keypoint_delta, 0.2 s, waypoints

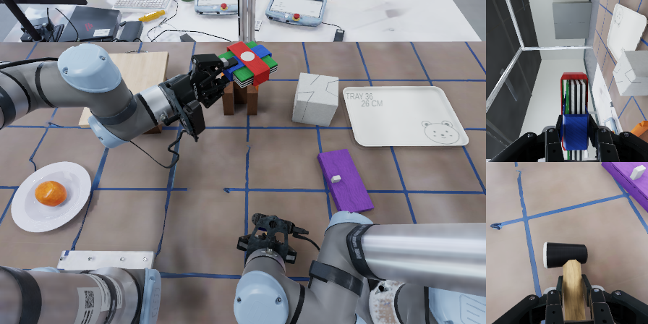R 57 671 148, 14 87 48, 97 -1 -26, 25. L -30 406 477, 82 1 58, -1 100 1, 31. Camera 725, -1 87 49, 100 1 0

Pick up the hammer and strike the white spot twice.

R500497501523500493474501506 L500500500500469500499530500
